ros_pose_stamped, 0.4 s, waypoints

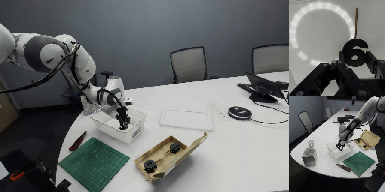R 673 62 17, 0 0 -100, 18 98 0, 42. Camera 125 -531 631, 72 52 -46, 55 -83 -9
pose: {position: {x: 0.6731, y: 0.0619, z: 0.0166}, orientation: {x: 0.091, y: 0.996, z: -0.002, w: 0.000}}
gripper: {position: 0.0423}

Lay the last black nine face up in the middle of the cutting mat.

pose: {position: {x: 0.6632, y: 0.0606, z: 0.1313}, orientation: {x: 0.086, y: 0.996, z: 0.000, w: -0.001}}
gripper: {position: 0.0028}
